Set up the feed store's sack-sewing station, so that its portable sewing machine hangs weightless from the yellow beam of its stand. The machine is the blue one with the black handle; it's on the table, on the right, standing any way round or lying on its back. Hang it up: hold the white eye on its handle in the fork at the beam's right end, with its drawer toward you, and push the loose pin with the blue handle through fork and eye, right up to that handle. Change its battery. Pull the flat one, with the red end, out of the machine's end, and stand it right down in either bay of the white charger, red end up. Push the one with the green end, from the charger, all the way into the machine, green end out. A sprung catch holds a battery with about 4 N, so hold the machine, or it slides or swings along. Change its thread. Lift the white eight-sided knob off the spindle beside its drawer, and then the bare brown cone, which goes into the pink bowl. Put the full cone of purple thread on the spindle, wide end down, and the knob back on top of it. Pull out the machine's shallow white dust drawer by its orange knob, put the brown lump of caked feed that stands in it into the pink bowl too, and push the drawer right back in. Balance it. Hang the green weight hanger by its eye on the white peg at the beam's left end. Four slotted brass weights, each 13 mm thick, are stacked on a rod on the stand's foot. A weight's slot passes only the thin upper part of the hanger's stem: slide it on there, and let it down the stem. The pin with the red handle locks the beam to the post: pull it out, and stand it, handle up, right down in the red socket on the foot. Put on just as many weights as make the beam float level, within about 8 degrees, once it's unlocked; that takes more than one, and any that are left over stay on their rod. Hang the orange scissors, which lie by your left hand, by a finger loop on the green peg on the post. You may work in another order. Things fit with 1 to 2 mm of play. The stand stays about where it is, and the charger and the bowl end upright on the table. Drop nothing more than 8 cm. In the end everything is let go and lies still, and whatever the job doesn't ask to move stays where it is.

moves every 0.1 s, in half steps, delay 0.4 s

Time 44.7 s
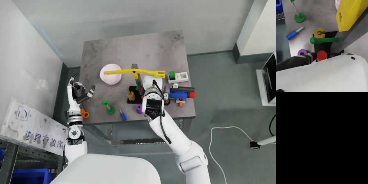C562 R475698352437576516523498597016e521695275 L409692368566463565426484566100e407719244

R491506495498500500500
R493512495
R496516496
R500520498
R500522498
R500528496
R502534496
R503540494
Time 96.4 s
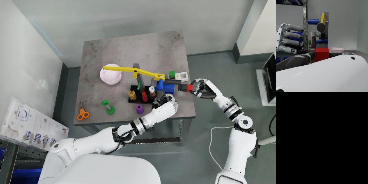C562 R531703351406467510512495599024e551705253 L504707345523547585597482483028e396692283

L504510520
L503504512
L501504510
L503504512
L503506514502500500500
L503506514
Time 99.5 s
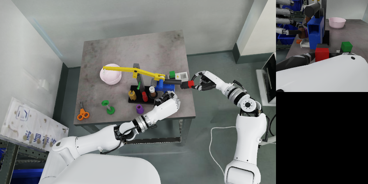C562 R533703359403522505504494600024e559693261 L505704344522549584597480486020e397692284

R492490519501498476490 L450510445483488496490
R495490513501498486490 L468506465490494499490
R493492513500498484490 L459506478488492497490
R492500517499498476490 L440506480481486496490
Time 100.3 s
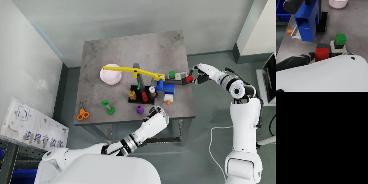C562 R532702365414550502500495600024e559686267 L491705327514563576597475503020e386696276

R488490519502498478490 L443498534485486496490
R490494517500498478490 L445498546483488496490
R488494517500498478490 L442494556485488496490
R491492513501498486490 L462494538492492499490e485490496
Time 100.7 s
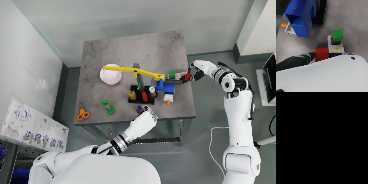C562 R530702368424565501497495600024e557682271 L478707327508573568595474517020e379695272

R489494513501498486490 L466494540494492499490e492492499
R494500515500498478490 L463498548490490497490
R488496517499496476490 L452494563488488497490
R491492513501498486490 L470490541494494499490
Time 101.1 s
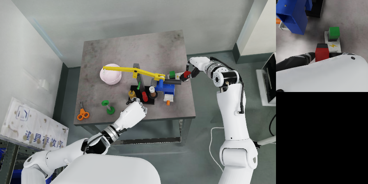C562 R528701371435576500495496600024e555677275 L468707335505580559592474527020e373691272

R491494513501498486490 L470488543496494498490
R494502515500498478490 L468494554490494497490
R488500517499496476490 L457490569490490497490
R489494513501498486490 L473488545496494498490
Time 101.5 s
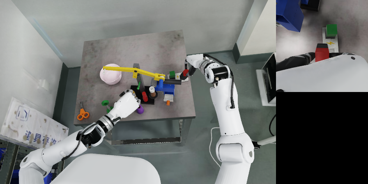C562 R527701374446584499493497600024e551674279 L460707346503585553590474536020e372688273

R489496511501498486490 L474490543496494498490
R493504513500498480490 L469492554492494499490
R488504515500498478490 L463488568492490497490
R489500511501498486490 L481486544496494496490
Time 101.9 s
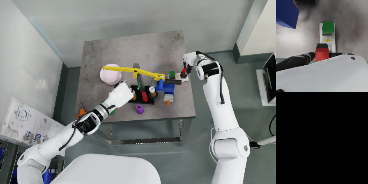C562 R526701377458591498492499600024e548671281 L455707355502588548588476541020e372685275

R489504509501498486490 L481490544494496499490
R497512510500498482490 L476492555492496497490
R491514511500496480490 L467486570492492497490
R493508507501498488490 L483488544496496498490
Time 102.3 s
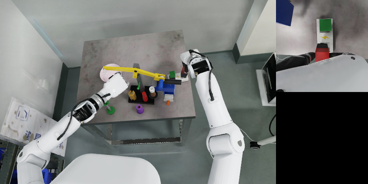C562 R525702379471596497491500600024e544668284 L448706366500591542585477548020e373681279

R490500503 L483486544496496496490
L476492555494494497490
L469488568492492497490
L487488544496496496490
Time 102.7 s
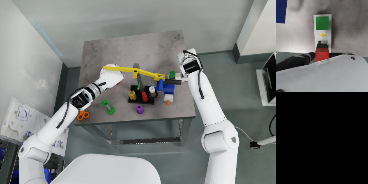C562 R524705380483598496490502599024e541667285 L443706376500593537583480552020e377678284

L488490537496496496490
L486498538494496499490
L482494540494496499490
L489492531496498498490
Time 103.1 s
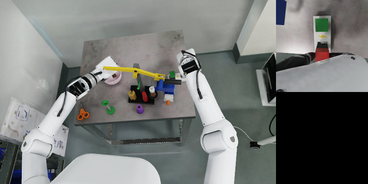C562 R524705380483598497490502600024e540667286 L437705387500595532580481557020e381674288

L491492527498496498490
L496494519
L498498514498500498490
L497502512
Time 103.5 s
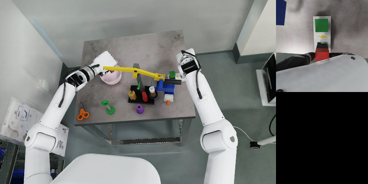C562 R524705381483598497490502599024e540667286 L434706394500596527578483560020e386670292

L497500512498498500490
L499500510498498500490
L499500510498498498490
L497502510
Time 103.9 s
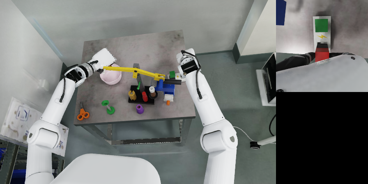C562 R524705381483598497490501599024e540667286 L432706397500597526577483561020e389668294

L501500506e505482506
L502498502e498484504
L496494502
L498492502
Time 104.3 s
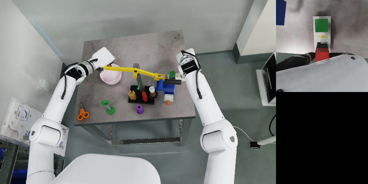C562 R524705381483598497490501599024e540667286 L431707399500597524576484563020e392666295

L500494502
L500494502
L500496500
hold
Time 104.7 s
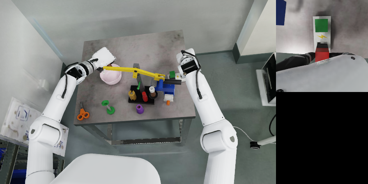C562 R524705381483598497490501599024e540667286 L432708399500597524576484563020e392664296

hold
hold
hold
R500508500504494498490 L500516500
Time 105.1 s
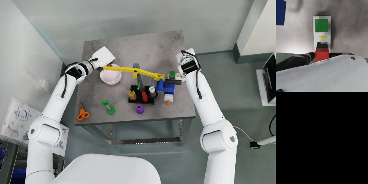C562 R524705381483598497490501599024e540667285 L432707399500597525576484563020e392665296

R500514500506490495490 L500530500
R506520495502494496490 L500542498
R506518495 L502542498
R504512498 L502530500
R502512498 L502524500
R502512498 L502522500
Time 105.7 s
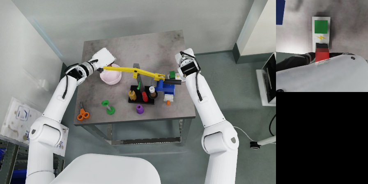C562 R524706381485599499486499599024e541668285 L431711399501597525576483563020e392666296

R502512498 L502522498
R502510498 L502518498
R504516498 L502510500
R502518498 L502504500
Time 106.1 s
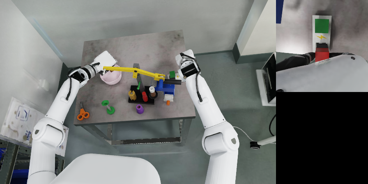C562 R524707381485599499485499599024e541669284 L431716399501597525576483563020e394668296

R502520496
R500520498
R502516498
R502510498 Le500490504
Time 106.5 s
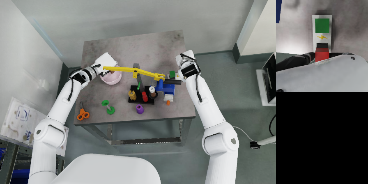C562 R524708381485599499486499599024e541670284 L431718399501597524576484563020e394669295

R502506498 Le500490504
R502504498 L496498502
R502504498
R502504498
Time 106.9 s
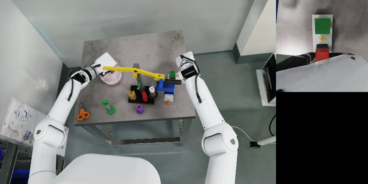C562 R524711381485599499486499599024e541671284 L432718399501597524576484563020e394668296

R500504498
hold
hold
hold
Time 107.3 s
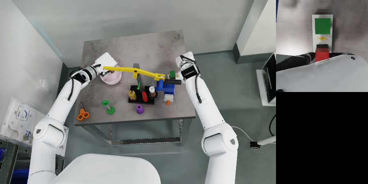C562 R524711381485599499486499599024e541671284 L431718399500597525576484563020e394668296

R500500500500500500521 L498500500498498500514
R500500500500500500521 L500500500498498500513
R500500500500500500517 L502500500500500500512
R500500500500500500505
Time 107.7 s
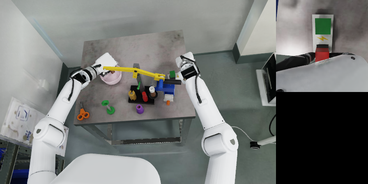C562 R524711381485599499486499599024e541671284 L432718399500597524576484563020e394667296

hold
hold
hold
hold
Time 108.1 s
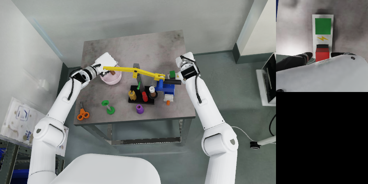C562 R524711381485599499486499599035e541671284 L432718399501597524576484563024e394667296

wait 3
R504478500 L500478498
R506456499 L500458496
R496450504500500504500 L498446498
R486460503501500506500 L498446496
R470480501499500508500 L500466498
R462492502499500510500 L500486502
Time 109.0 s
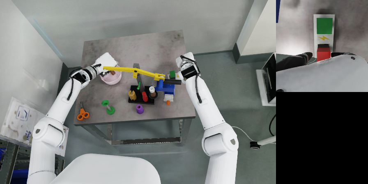C562 R524710380485599498486500599035e541670284 L432716399500597524576485563024e393667296

R462498500497500510500 L500498500
R470498499497500508500
R478496500
R482498502500500504500
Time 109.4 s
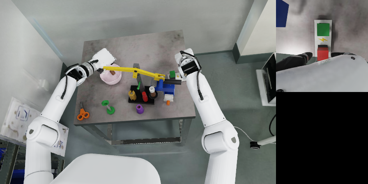C562 R520704380480598497486500599035e540668285 L431709398500597524576484563024e390664295

R484502502
R486504499498500504500
R486506499
R486506499498500504500
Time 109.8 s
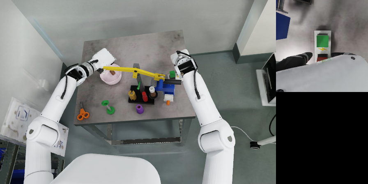C562 R516704380477597496486501599035e538668286 L431709398500597524576484563024e390664295

R486504499 Le498488502
R492504501 Le498488502
R496502500 L494498503
hold
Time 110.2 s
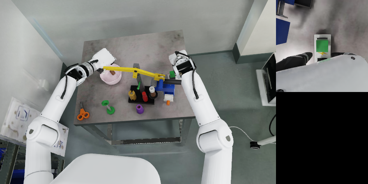C562 R514705380475597495486502599035e537668286 L432708398500597524576484563024e390664296

hold
hold
hold
hold
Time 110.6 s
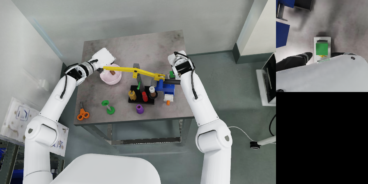C562 R513706380474596495486502599035e536668286 L431708398500597524576484563024e390663296

hold
hold
hold
hold
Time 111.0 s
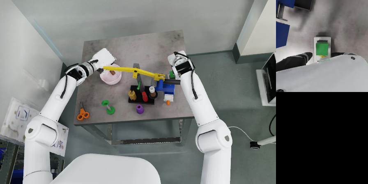C562 R513706380474596495486502599035e536668286 L432708398500597524576484563024e390663296

R496508500
R496516500
R496520498
R498516498
R498514498
R498514498
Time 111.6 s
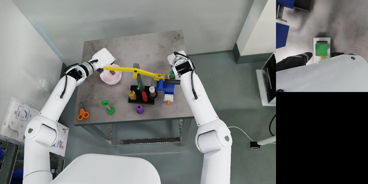C562 R512707380473596495486501599035e536669286 L431708398500597524576484563024e390663296

R498516498
R496514498
R498514498
R500510498500500500462
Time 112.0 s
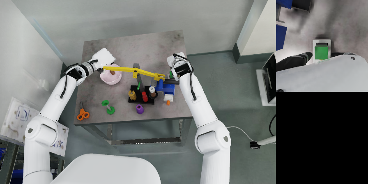C562 R512709380473596495486501599035e536670286 L431708398500597524576484563024e390663296

R500504498500500500462
R502502500500500500480
R502502500500500500480
R502502500500500500480
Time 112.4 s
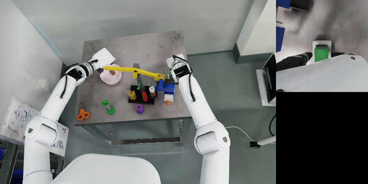C562 R511712380473596495486501599024e536671286 L431708398500597524576484563024e390663296

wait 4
R502486500 L504490483504504504500
R502472500 L507480469509508507500
R500466502 L515486448511512509500
R498468504 L519494436513512509500
R498474502 L523500431511512509500
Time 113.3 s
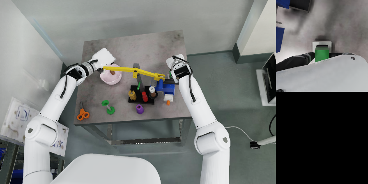C562 R511712379473596495486502599024e536671286 L432707397500597525576484562024e387663294

R498478502 L525502433511510509500
R496484502 L531502434511510509500
R496486502 L535506430511512511500
R496490502 L521506453507508507500
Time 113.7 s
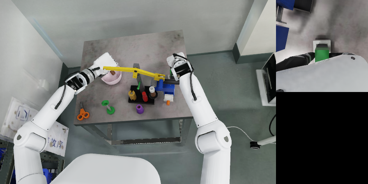C562 R512708379473596494486502599024e536669286 L435704388497594533581483555024e378665290

R500484500501500506490 L525506455507508505500
R502480498501500512490 L533502448511510509500
R508478495501502514490 L545504435511514511500
R508488495501502508490 L528504457507508505500
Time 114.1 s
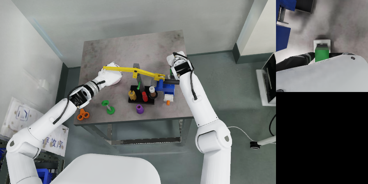C562 R512706379473596495486502599024e537669286 L442704374494591541587484548024e371667285

R511496493501502512490 L530502459507508505500
R513496487502502520490 L537500452511508509500
R522500484501504524490 L552502440513512509500
R519504488499502514490 L536504458507510505500
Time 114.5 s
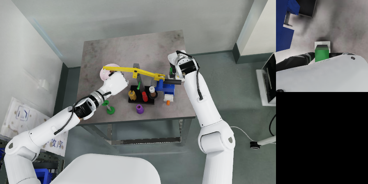C562 R512703379466594495487500599024e539669285 L448704366492588548590485541024e370669283

R519506490499502514490 L538504460507510505500
R513500487502502522490 L545500455513510509500e519524504
R522506484501504524490 L560500441513514509500
R517510488499502514490 L540502460507510505500
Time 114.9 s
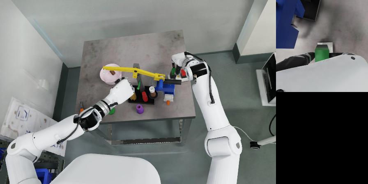C562 R516702376453588496489498599024e545673282 L456704356491583555593487534024e371671283

R515506488499502514490 L542502463509510507500
R511498487502502520490 L550500460513512511500
R520506484502504522490 L567500447513516511500
R515508488499502514490 L545498467509510507500
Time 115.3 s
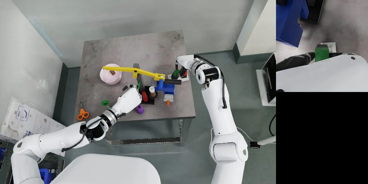C562 R518703374442581497490496599024e549677279 L463703348490578562595490528024e373674284

R515508488500502516490 L547500469511512507500
R513500487501502524490 L555500466515514510500
R518506484501504524490 L568502457515518510500
R518506482501504526490 L570502462517518512500
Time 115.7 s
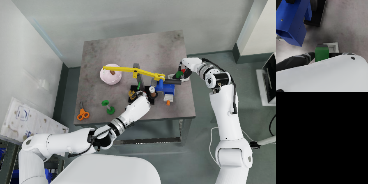C562 R521703371431572499493494600024e553681274 L473704340490572569598494520024e380676286

R518504480501502528490 L573506468520518514500
R516508484498502522490 L558506478517514510500e545518507
R516508482499504526490 L555510486517516512500e541516506
R516500478502504534490 L563520489522520516500
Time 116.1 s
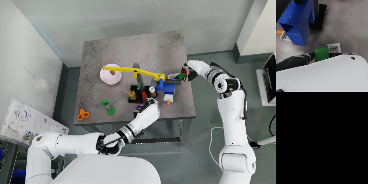C562 R524702368418558502496492600024e555685270 L484704334493563578600501509024e387679289

R519506474500504536490 L563528503524524518500
R517506474498504536490 L552534519524524518500
R513504474500504536490 L530534535522518516500
R511504475500504536490 L518528534517514512500
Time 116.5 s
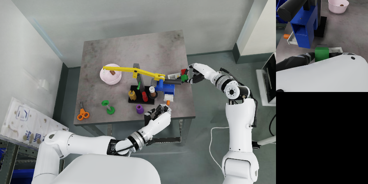C562 R528702365408539504500490599024e557689266 L496706331497550587599510498024e396681291

R504508481498502522490 L507514523511506507500
R500506482498502522490 L503504508
R502494478501504532490 L504498498
R498504482500502522490 L504498498
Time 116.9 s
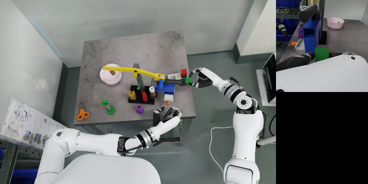C562 R531701360401513507506490599024e558695260 L504713336505537593597522486024e400680292

R492508483498500520490 L504498498
R494496483501502524490
R494502483500502522490
R493504489499500514490
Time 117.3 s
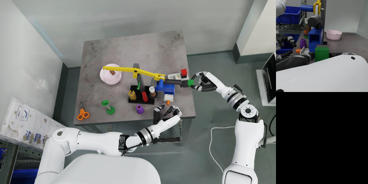C562 R532702356400497509509491599024e557699256 L504714337505535593596523486024e401680293

R489502493499500512490
R487498495501500512490
R483500494501500514490
R485498494502502516490
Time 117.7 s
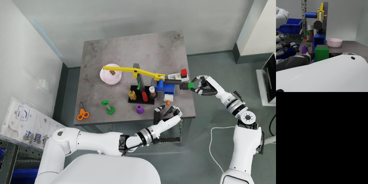C562 R532702353402483510512492599024e554703253 L504714337505535594596523486024e401680293

R487500495499502512490
R490500499499500506490
R494498501
R498496500
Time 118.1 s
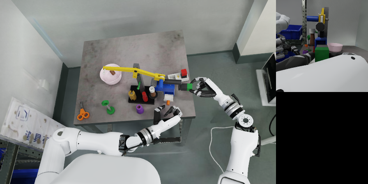C562 R530702352404474511513493599024e552705252 L504714337505535594596523486024e401680293

R498496500
hold
R498496502
hold
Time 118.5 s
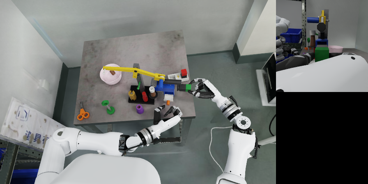C562 R529702351405472511513494599024e551706251 L504714337505535594596523486025e401680293

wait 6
L501504510
L502506518
L500506520
L501502512
L501502512
L503502514
L502504516
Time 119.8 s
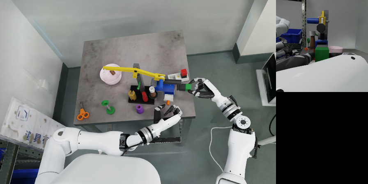C562 R529702352405471511513494599024e551706251 L504715339505535593596523486025e402680293

L502504516
L501502512
L501498506500500500473
L500498502500500498473
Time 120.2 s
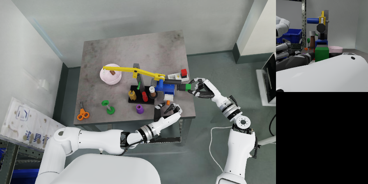C562 R529702352405471511513494599024e551706251 L505716341505535593596523486025e402680293

L500498502500500500490
L500498502500500500490
L498500502500500500490
hold
